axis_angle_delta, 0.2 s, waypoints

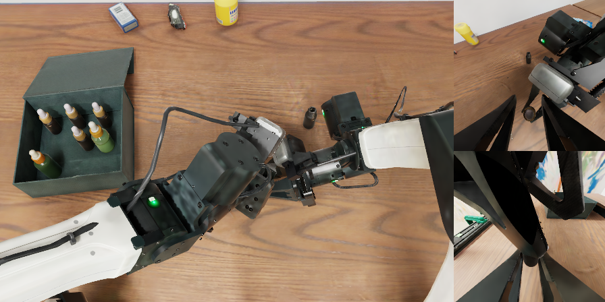R 245 -9 88, -22 94 -25, 98 22 -1, 22. L 258 -14 156, 65 -44 -63, -56 -83 0, 39. Camera 6 -4 711, 44 7 -90, 5 -100 -5

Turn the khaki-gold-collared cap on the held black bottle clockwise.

right gripper: 0.9
left position: -0.7 0.4 -2.6; rotation: 0.65 0.65 -0.38 3.6; gripper: 3.8
